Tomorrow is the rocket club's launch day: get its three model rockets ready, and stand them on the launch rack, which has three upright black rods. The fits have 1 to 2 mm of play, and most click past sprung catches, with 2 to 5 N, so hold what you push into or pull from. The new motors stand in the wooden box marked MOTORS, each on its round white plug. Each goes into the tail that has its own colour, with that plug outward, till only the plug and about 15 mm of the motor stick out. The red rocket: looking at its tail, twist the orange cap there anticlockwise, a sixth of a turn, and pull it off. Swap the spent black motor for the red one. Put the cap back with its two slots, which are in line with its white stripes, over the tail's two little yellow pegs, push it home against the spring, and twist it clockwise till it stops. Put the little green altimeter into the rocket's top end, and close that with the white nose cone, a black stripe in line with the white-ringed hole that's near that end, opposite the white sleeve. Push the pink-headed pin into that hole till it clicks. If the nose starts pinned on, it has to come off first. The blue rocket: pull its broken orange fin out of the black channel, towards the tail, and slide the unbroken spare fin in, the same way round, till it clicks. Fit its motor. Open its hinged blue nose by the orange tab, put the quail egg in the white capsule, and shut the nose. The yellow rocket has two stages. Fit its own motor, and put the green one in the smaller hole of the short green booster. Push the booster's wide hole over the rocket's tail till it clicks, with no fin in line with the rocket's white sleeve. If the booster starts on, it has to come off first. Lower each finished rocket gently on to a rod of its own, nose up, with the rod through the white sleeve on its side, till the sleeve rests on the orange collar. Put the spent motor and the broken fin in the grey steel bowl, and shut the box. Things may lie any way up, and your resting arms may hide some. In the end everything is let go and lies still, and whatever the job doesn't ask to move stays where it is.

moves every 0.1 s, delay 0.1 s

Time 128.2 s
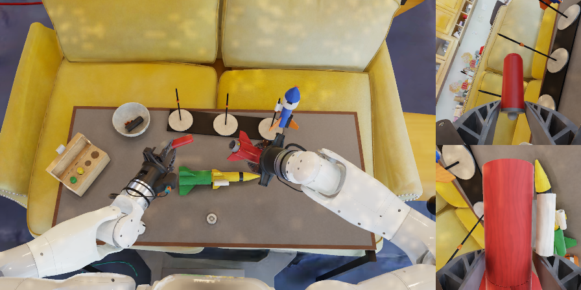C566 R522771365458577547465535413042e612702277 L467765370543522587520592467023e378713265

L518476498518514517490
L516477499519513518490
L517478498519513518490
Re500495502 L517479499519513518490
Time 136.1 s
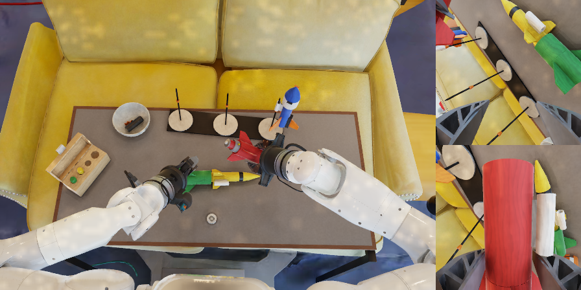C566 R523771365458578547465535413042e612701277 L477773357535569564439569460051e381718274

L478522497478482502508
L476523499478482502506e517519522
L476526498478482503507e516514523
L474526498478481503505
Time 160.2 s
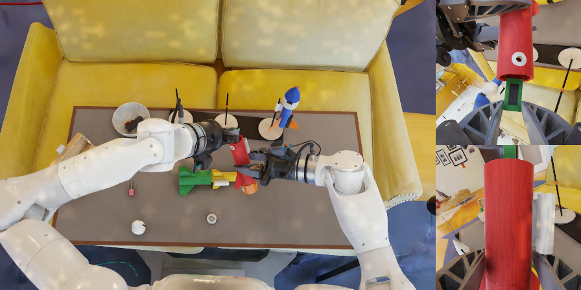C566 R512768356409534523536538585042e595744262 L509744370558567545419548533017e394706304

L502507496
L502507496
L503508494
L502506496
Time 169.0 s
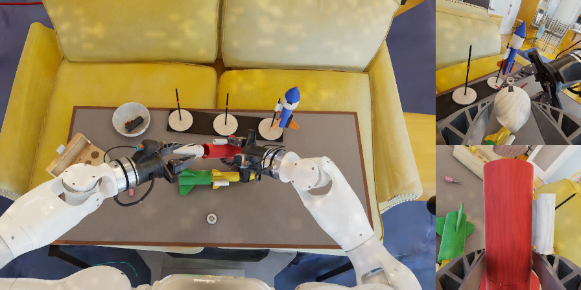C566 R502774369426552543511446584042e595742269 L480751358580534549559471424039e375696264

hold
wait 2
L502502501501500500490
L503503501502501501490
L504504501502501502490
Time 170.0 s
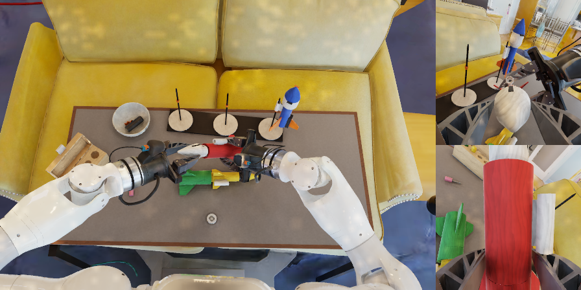C566 R502774369426552543511446583042e595742269 L483753359580534549559474423039e375698267

L505505502
L505505502
L505505502
L504504502
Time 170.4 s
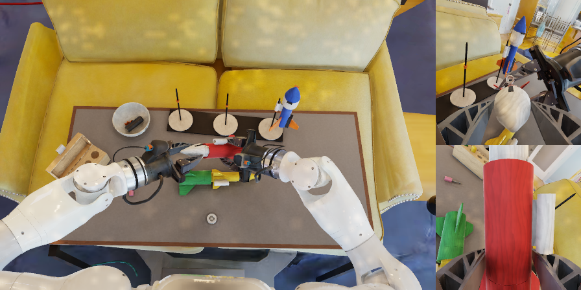C566 R502774369426552543511446583042e595742269 L485755360580535549559474423039e376700269

L504504502
L505504502
L505504501
L505504502
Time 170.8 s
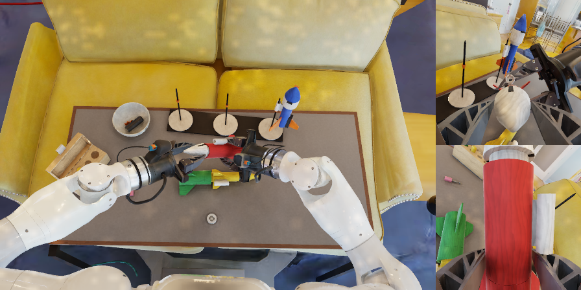C566 R502774369426552543511446583042e595742269 L486756361580535549559474423039e376701271

L505504502
L504504502
L505504502
L506505502
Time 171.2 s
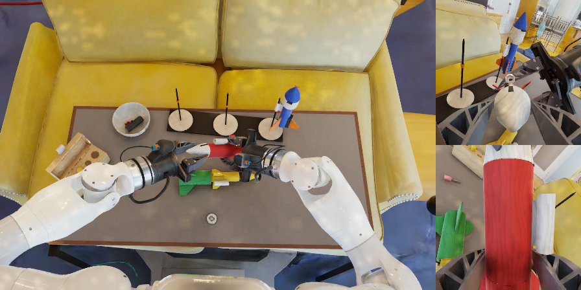C566 R502775369427552544511446583042e595742269 L488758362580535550559474423039e377703273

R498498498 L500500500
R496497497 L500500500
R496497497
R497498498
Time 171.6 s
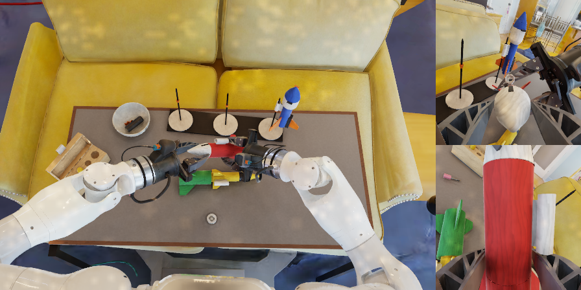C566 R503775370427553544511446583042e595742269 L489758362580534549559474423039e377703274

R496497498
R496497498
R497498497 L500501501500500500516
R496497497 L500501500500500500516
R497498498 L500501500500500500513
R502502501
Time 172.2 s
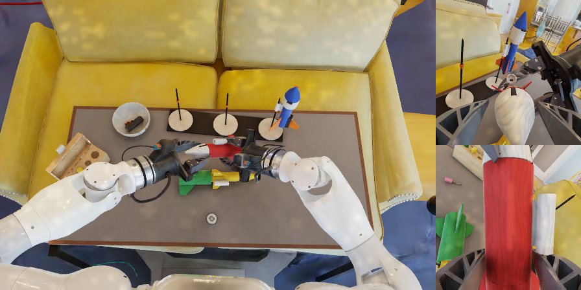C566 R502774369426552543511446583042e595742269 L489758362580534549559474423051e377703274

R502502501
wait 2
L496498498
L492495495
L485491492
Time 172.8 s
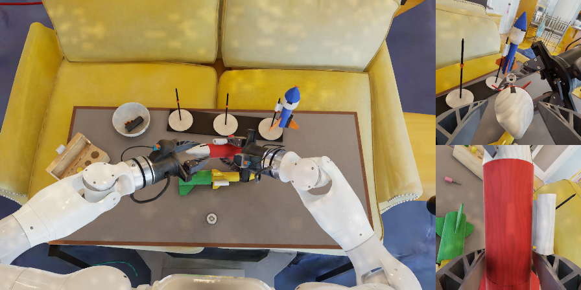C566 R502774369426552543511446583042e595742269 L488758361580535549559474423053e377702273

L482488489500499500500
L478496495500491502500
L479505501500484504500
L475523498499479506500
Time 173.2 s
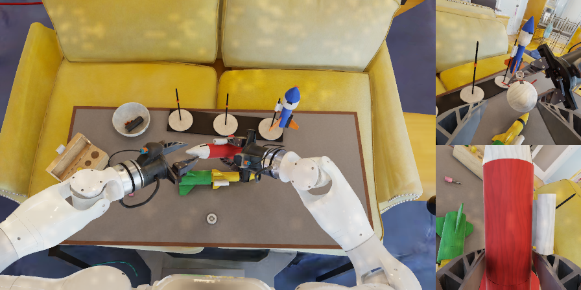C566 R502774369426552543511446583042e595742269 L479756360574536557566476429053e375698266

L469535497498476507500
L466545491497475507490
L466547488497476506490
L467549482495477506488
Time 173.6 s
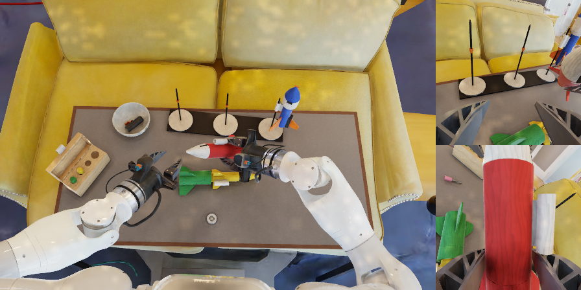C566 R502774369426552543511446583042e595742269 L464770361545543579589484458047e375698264

L465549481495478506492
L467548478495480505490
L464548476494481506493
L465546474494483506500
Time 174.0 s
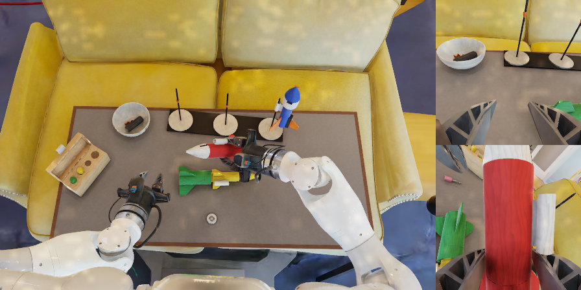C566 R502774369426552543511446583042e595742269 L449789354513550586599491490033e377707269

L465544474495485506500
L470537477496488505500e505520497
L475530481496491503500e504515494
L482517490498494502500
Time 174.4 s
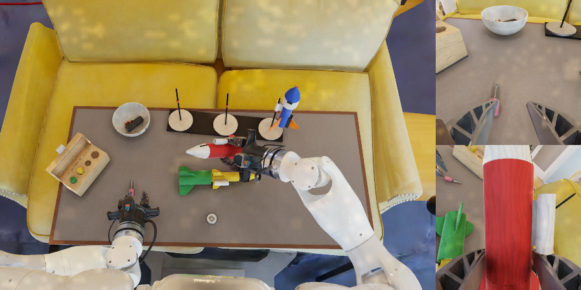C566 R502774369426552543511446583042e595742269 L436804345494555583600499508031e379715270

L488511494499496501500
L495505497
L498502498
hold
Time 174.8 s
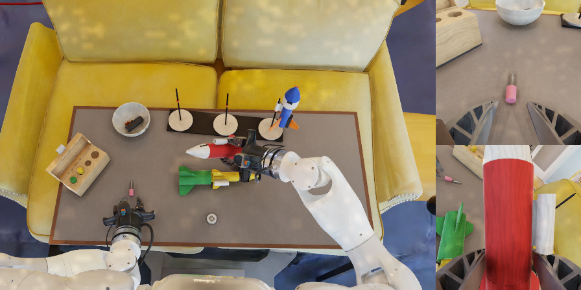C566 R502774369426552543511446583042e595742269 L431809343488556582599500515031e380717270

hold
L499502503500501501500
L498505506500502501500
L498506509500503500500
L498505509
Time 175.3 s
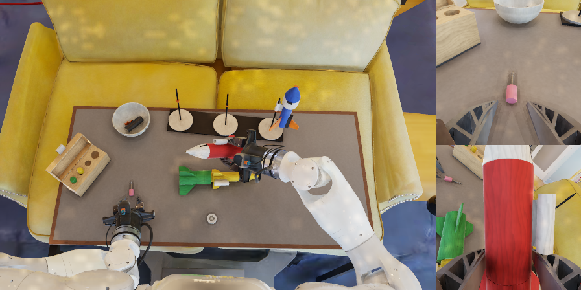C566 R502774369426552543511446583042e595742269 L431811344489557582599501513031e380718270

L496504508
L498504508
L499502506
L500502506
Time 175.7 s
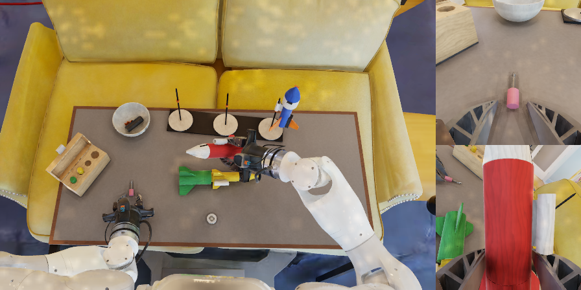C566 R502774369426552543511446583042e595742269 L430813346490557582599501512031e380718270

L500503507
L500503507
L499501505500501500469
L500500502500501500469
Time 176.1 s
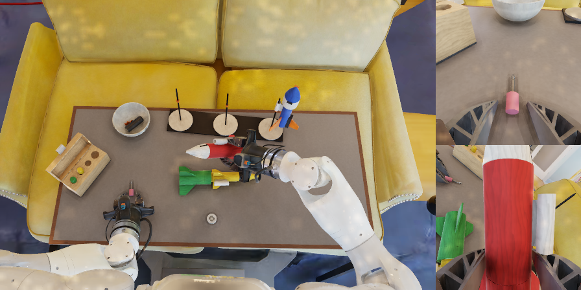C566 R502774369426552543511446583042e595742269 L430814348490557582599501512024e381719271

L498499502500500501483
L499499501500500500488
L500499501500500500488
L499499501500500500488
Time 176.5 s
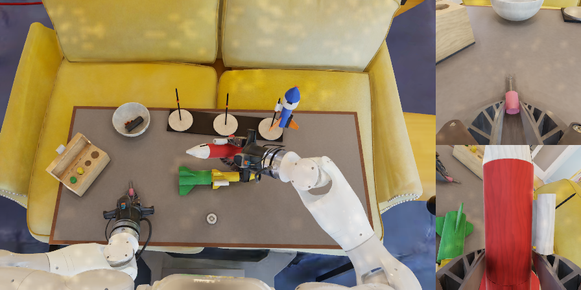C566 R502774369426552543511446583042e595742269 L430814348491557582599501511013e380718271

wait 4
R499499501498499500490 L500494500
R497499502496498499490 L500488500
R496498507491497498490 L502479501502501497490
R495497508487495497490 L504474500503503494490
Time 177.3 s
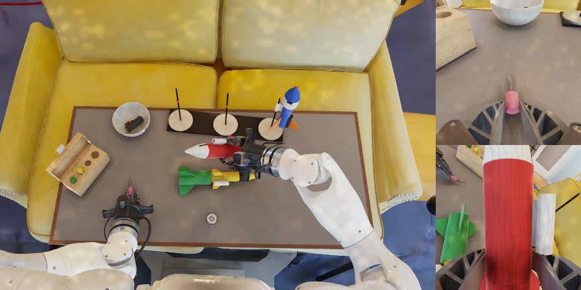C566 R501775369426555538508451587042e594741273 L430810348491557582599500510013e379716270

R496495510487495496490 L517470499506507487490
R496496510487495496490 L530468499508511480490
R496497508491497497490 L540470495508513477490
R498497507494498498490 L544471495509513477490
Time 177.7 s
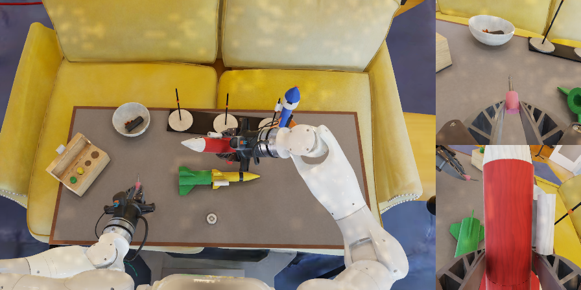C566 R499773371426563522500468595042e589739286 L440797348515548586597477497013e376707265

R499499503497499499490 L549472496510513476490
R500499503 L548473497510513476490
L550475498509514476490
L550475500509514476490
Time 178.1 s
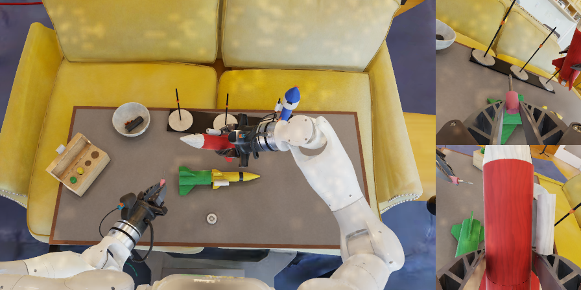C566 R498773372426565518498471596042e587738290 L461784346547525585579445473013e377708265

L547475505510513476490
L544475509510513476490e514541507
L531480515508510482490e514535504
L517482521506506486490
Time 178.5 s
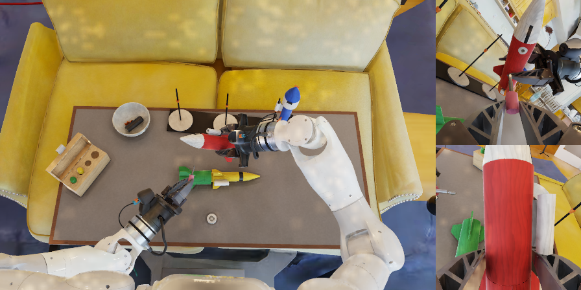C566 R498773372426565518498471596042e587738290 L480774347566498575551428453012e380719269

L508488519503503493490
L504492516
L501496509
L501498502
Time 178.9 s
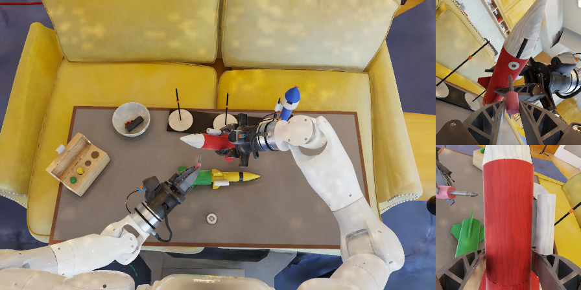C566 R498773373426565518498471596042e587738290 L485769354569486571539425448012e383725271

hold
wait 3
L500501500501500500490
L501500501502499499490
L501499502503498498490
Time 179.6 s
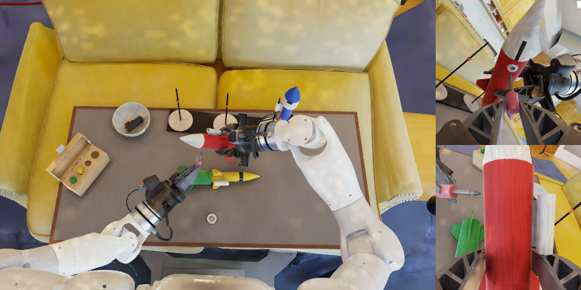C566 R498773373426565518498471596042e587738290 L485768354569486571539425447012e384725272

L501498503503498498490
L500498503503498499490
L500498502
hold
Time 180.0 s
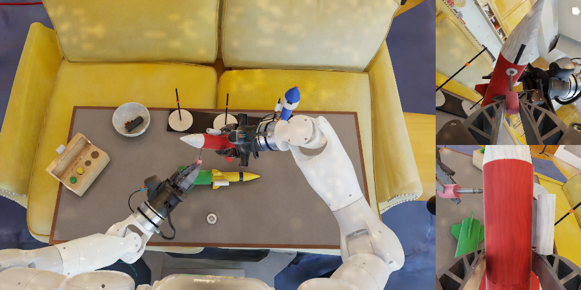C566 R498773373426565518498471596042e587738290 L486767356566481573539426445012e385728272

Le502505495
Le502505495
hold
hold
